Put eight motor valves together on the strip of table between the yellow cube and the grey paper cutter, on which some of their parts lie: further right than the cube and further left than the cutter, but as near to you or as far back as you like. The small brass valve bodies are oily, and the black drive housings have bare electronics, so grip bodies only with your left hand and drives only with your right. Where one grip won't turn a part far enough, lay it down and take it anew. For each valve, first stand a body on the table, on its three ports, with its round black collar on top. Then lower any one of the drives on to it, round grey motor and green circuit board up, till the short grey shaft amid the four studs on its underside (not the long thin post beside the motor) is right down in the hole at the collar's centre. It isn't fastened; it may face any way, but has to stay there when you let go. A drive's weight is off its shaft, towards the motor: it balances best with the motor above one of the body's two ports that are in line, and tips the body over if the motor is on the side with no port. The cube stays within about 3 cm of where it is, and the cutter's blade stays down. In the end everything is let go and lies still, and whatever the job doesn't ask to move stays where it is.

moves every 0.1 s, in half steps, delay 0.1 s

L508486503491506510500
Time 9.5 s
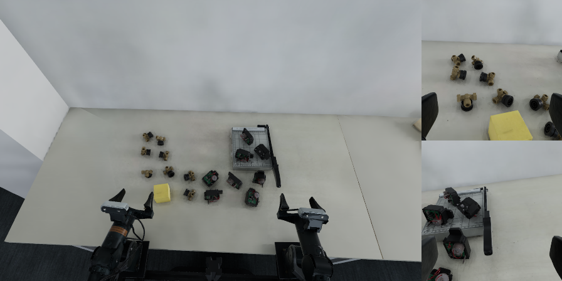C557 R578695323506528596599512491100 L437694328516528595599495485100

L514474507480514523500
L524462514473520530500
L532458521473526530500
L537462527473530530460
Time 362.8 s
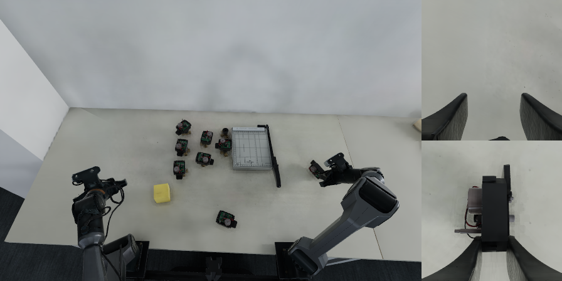C557 R625730360476587543588501547020 L407691335474576559592502538046

R505506496
R504502498
R504498498
R501496498
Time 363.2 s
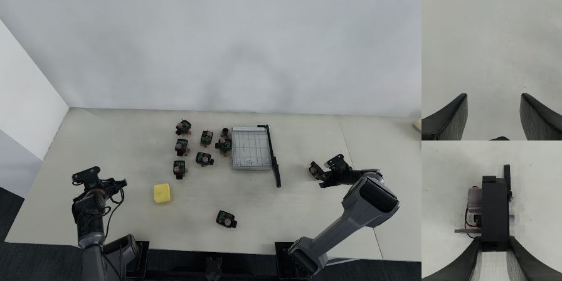C557 R625732360476587543588501547020 L407691335474576559592502538046

R501496498
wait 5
R500502500
R500506500
R500506500
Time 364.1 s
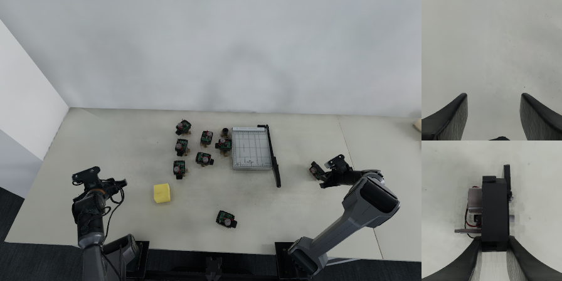C557 R626732360476587544589501546020 L407691335474576559592502538046

R500504500
R500504500498500499516
R501506498498500499516
R501504498500500500510
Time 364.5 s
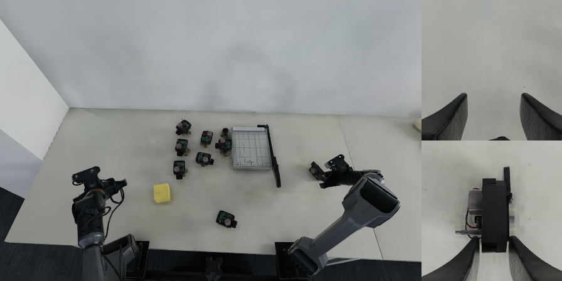C557 R626732360476586544589501546030 L407691335474576559592502538046

R500504500
R501504498
R501504498
R504474493
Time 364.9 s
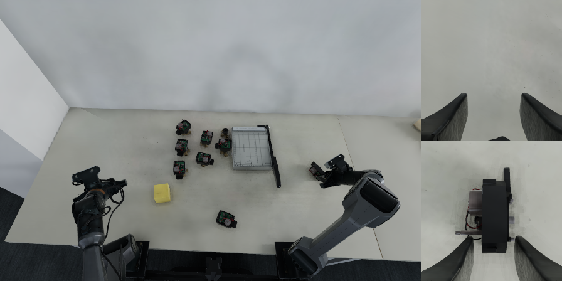C557 R626732360476586544589501546035 L407691335474576559592502538046

R507442486
R497430512504514498500
R486426542506526494500
R474450564510536492540
R464472575512542493540
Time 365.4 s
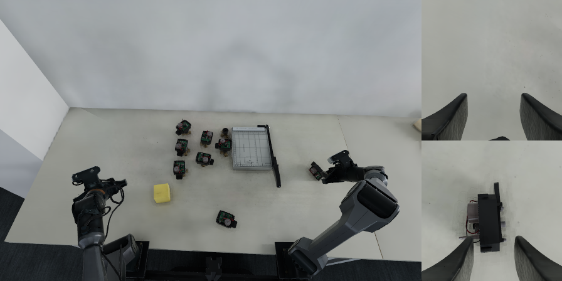C557 R626724361480586547592499540035 L407691335474576559592502538046

R462486571513546495540
R465486566515548496523
R466482557515548496510
R466480550517548497500
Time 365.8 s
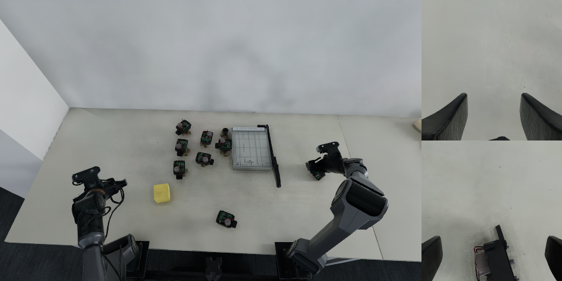C557 R619722373497584555599494515092 L407691335474576559592502538046

R468478541518548498500
R469478532518548498500
R471478521520548499500
R473478515521548497500
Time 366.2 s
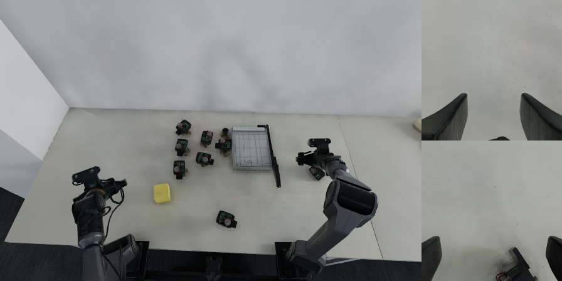C557 R614721378511580559599492492093 L407691335474576559592502538046

R475480505521548497500
R478484500520548499500
R482490490520548499500
R485494483518548498500
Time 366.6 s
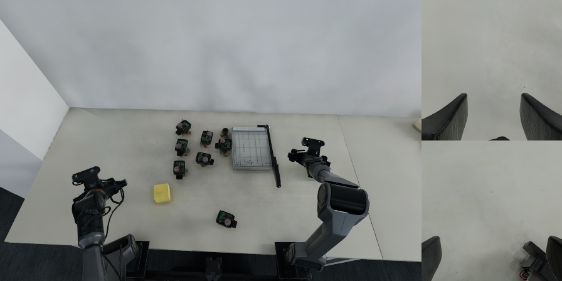C557 R608721378528575560594492466093 L407691335474576559592502538046

R486494474518548495500
R488494468519548493500
R491492460520548492500
R492490454521546490500
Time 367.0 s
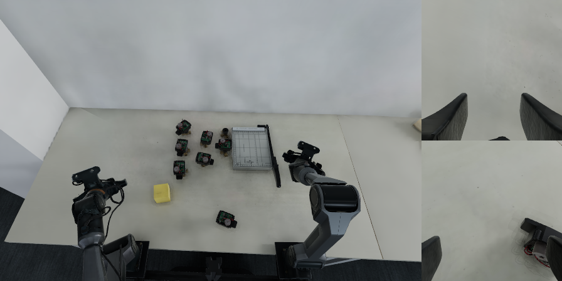C557 R605721373547568556580494440093 L407691335474576559592502538046

R497486447522544486500
R499482441521542483500
R501484460516528487500
R502482465516524487500
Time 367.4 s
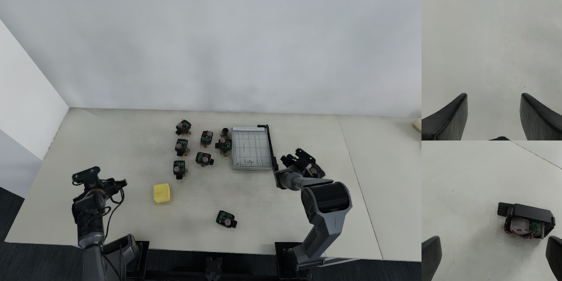C557 R604720364564559549563496422093 L407691335474576559592502538046

R501482467514520486500
R501480467514520486500
R502482472512516489500
R508490481509512490500
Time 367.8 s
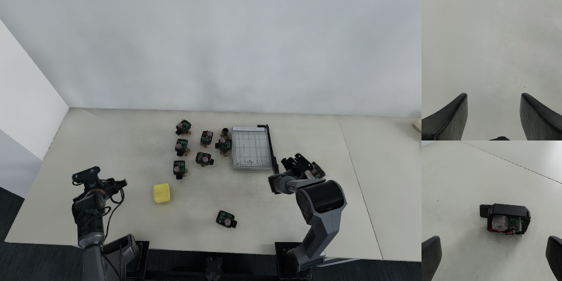C557 R604717358574551545553497415093 L407691335474576559592502538046

R512498489508508491500
R515502496508506491500
R516502498508504491500
R513500502508504491500
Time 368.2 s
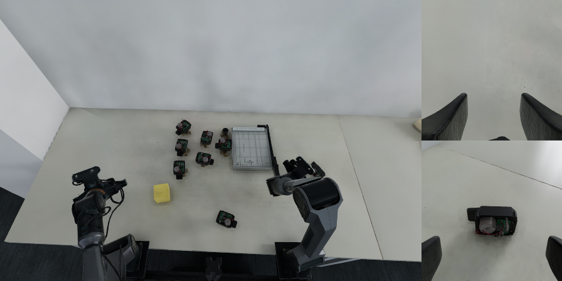C557 R605718355578547542548498412093 L407691335474576559592502538046

R516498501508504491500
R512496501507502493500
R508494503504500493500
R504492505503498495500
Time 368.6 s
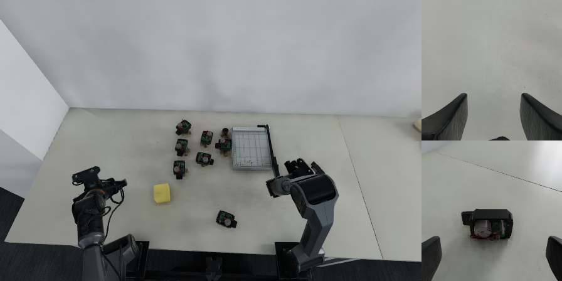C557 R607719355580544541545499411093 L407691335474576559592502538046

R501492506
R501492506
R501492506
R502494504
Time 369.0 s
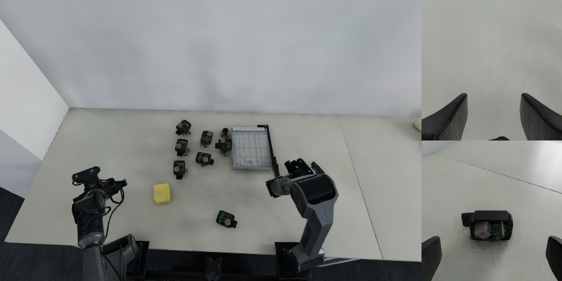C557 R607718355581543541546499411093 L407691335474576559592502538046

R501496503
hold
hold
hold
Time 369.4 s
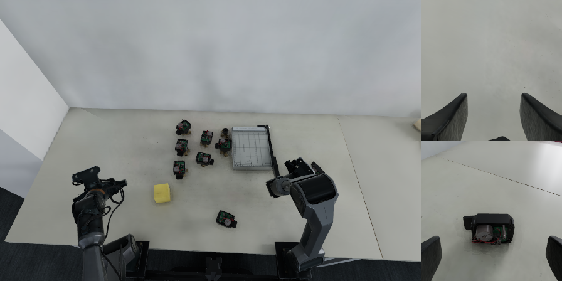C557 R608718355581541542546500411093 L407691335474576559592502538046

R520520513
R541536525501502498500
R554550534
R554554541
R542544538
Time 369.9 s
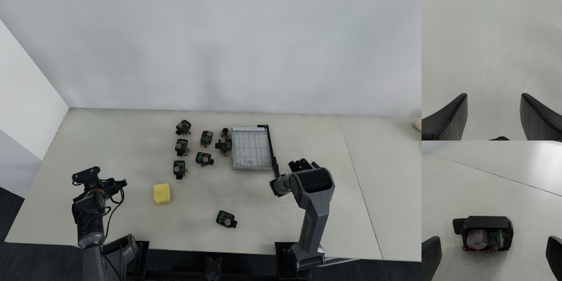C557 R614723357582540540545498411093 L407691335474576559592502538046

R532536531
R527530528
R520524523
R515518520
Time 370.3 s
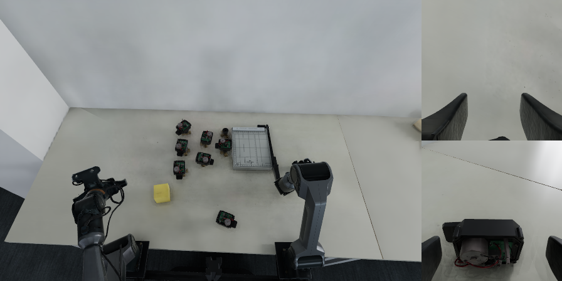C557 R621731361582540541545498411093 L407691335474576559592502538046

R507510514502500504484
R502504511503500502484
R499500509503500502493
R499500509
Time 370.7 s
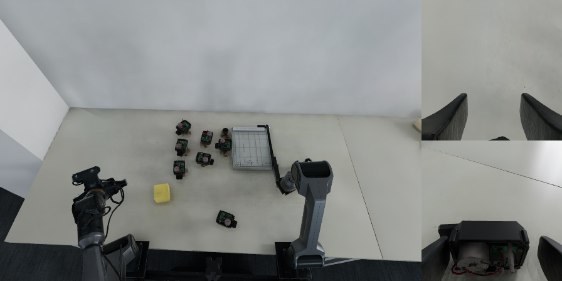C557 R623733362582540541545498411078 L407691335474576559592502538046

R499498509
R500498507
R498500506
hold
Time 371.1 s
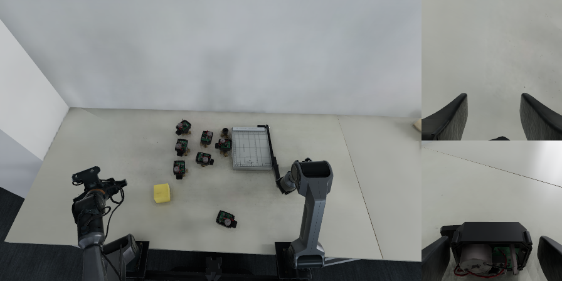C557 R623732363582540541545499411077 L407691335474576559592502538046

R499502502499500502473
R498502499499500502473
R498502499499500502487
R499502497499500502487
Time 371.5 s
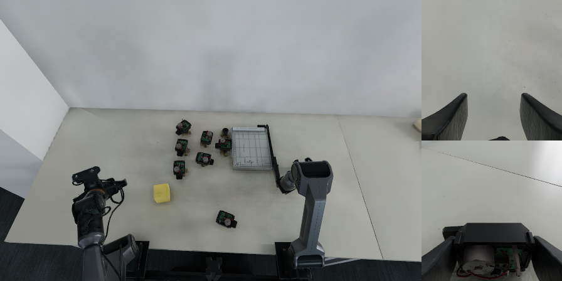C557 R623732364582540542546500411064 L407691335474576559592502538046

R499502497499500502487
R499476502501500506490
R497448505502498508490
R491452520508496520490
R492464530513496528490
R489484538516496537490
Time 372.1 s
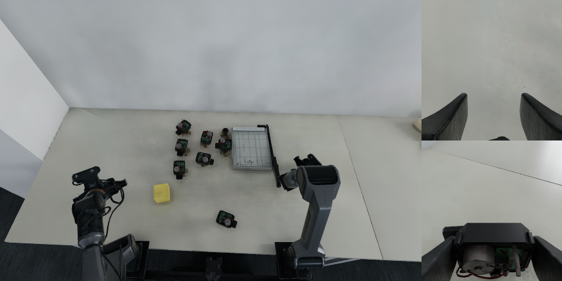C557 R621728366577547544546506412065 L407691335474576559592502538046

R485488548518494538490
R481484553519492539490
R480478554521490541490
R479470553521490541490
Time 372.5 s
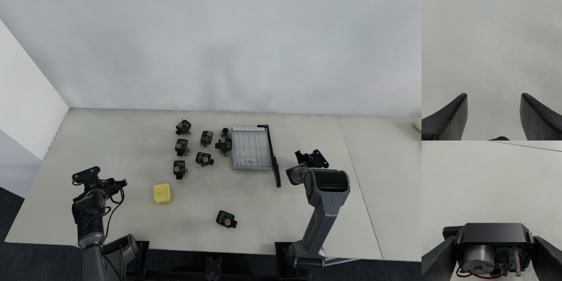C557 R619729372562561549545523414065 L407691335474576559592502538046

R475464551519490539490
R474456545516488540490
R474450543516488540490
R474442535514486541490
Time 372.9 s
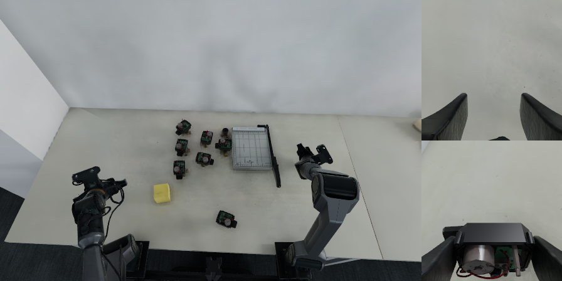C557 R615727378545569556541540418065 L407691335474576559592502538046

R473436530513486542490
R474434517508484542490
R475434505504484541490
R480458484493488539490
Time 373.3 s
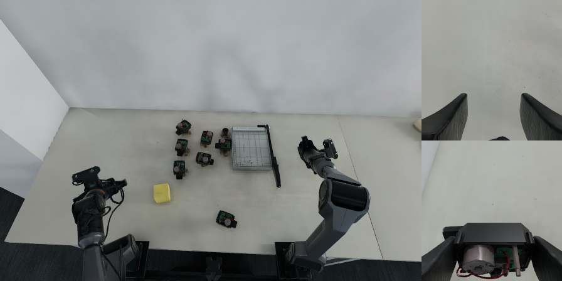C557 R610720382522575562534554423065 L407691335474576559592502538046

R486482467484492538490
R494508452477496535490
R495522446473498533490
R499526441472500531490
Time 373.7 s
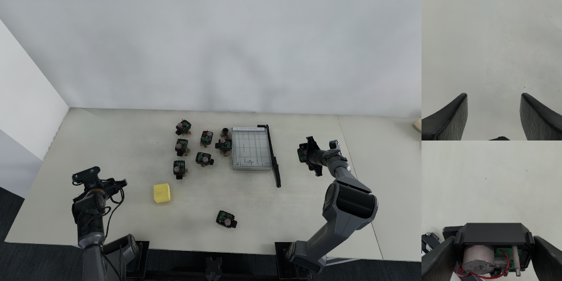C557 R607718376498584555523554419065 L407691335474576559592502538046

R499530437470502530490
R499528434467504531490
R498526431467504531490
R498520428467504531490
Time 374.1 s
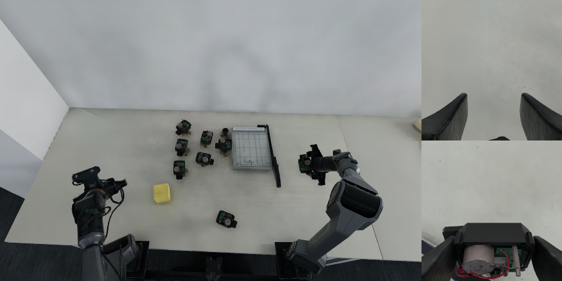C557 R607723366485590541514543411065 L407691335474576559592502538046

R495516425465504530490
R494512423465506530490
R495508422464508529490
R495506422465508527490
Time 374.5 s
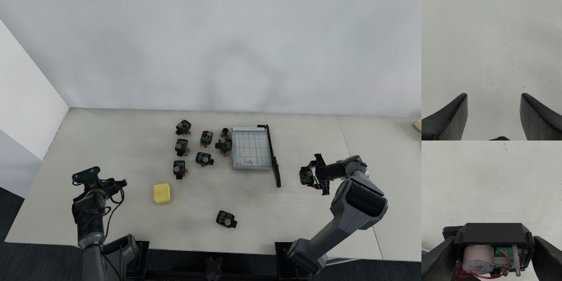C557 R606726352468592522505525403065 L407691335474576559592502538046

R495502429467508524490
R495502446475506519490
R497512464483504515490
R498520477488502511490
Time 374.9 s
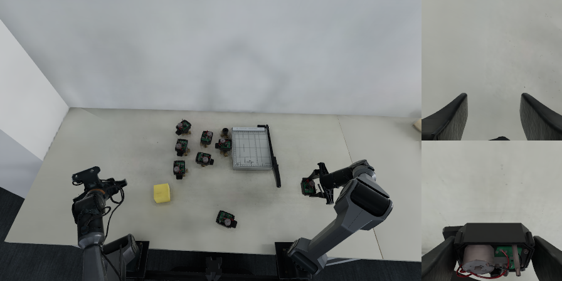C557 R605727341458590508498508400065 L407691335474576559592502538046

R498524484490500508490
R498522489493500507490
R497518491494500506490
R498516492495500504490
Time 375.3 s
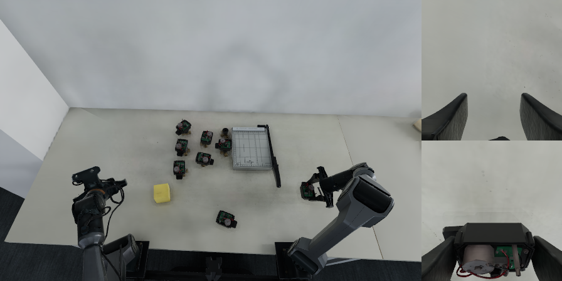C557 R605731339454589504497503400065 L407691335474576559592502538046

R498516492495500504490
R499516490495500504490
R501516491
R499510494
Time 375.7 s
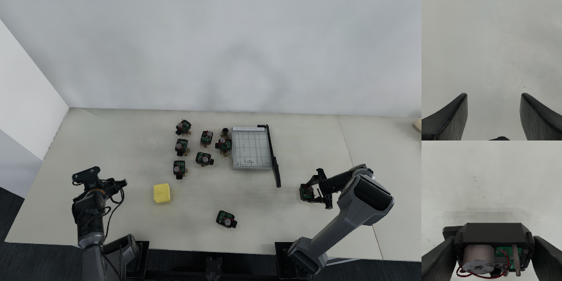C557 R605733337452588502496500400065 L407691335474576559592502538046

R499506497
R499504497
R499504497
R499504497
R499504497
R499504497
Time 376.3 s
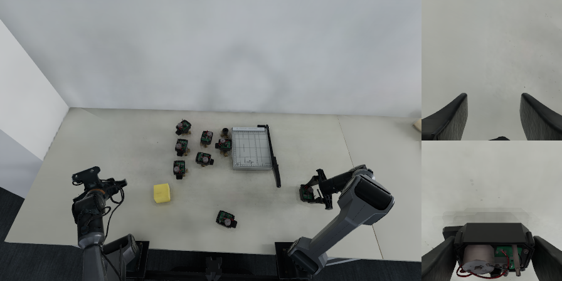C557 R605734337452587502496500400065 L407691335474576559592502538046

hold
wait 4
R500504500
R500508500
R501510503
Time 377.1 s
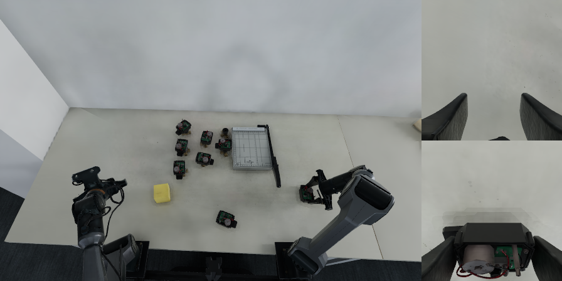C557 R605735337452587501497500400065 L407691335474576559592502538046

R501508503
R501504503
hold
R499500502500500500516
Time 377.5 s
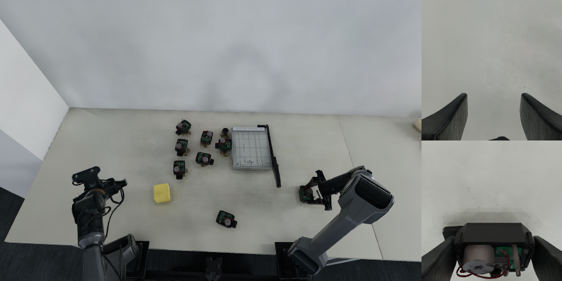C557 R605736337452588501497499400065 L407691335474576559592502538046

R499500502500500500516
R499500502502500501511
hold
hold
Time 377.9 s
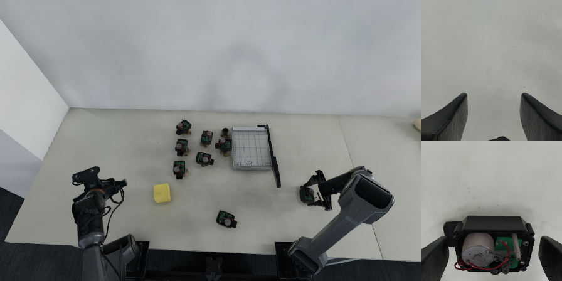C557 R605736337452588501497500400080 L407691335474576559592502538046

hold
R509468501502502497500
R518438502506504492500
R512410496500502478500
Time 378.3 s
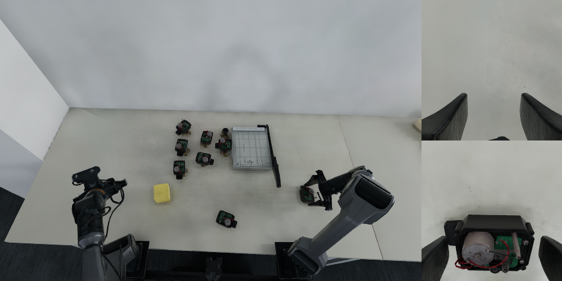C557 R605736337452588501497500400080 L407691335474576559592502538046

R506398492494498467500
R495410489490496457513
R485424490488496453513
R484436492492500451506
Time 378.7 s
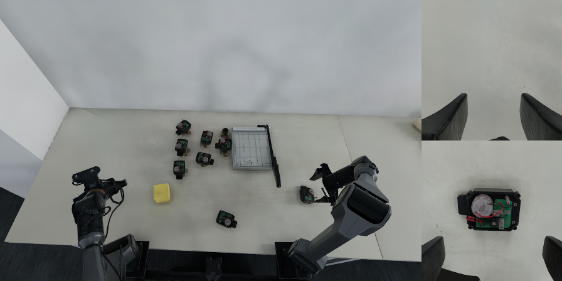C557 R607720337469595501498500400089 L407691335474576559592502538046

R483442489495502451500
R487456491496504452500
R491468496499506448500
R493482500500506450500
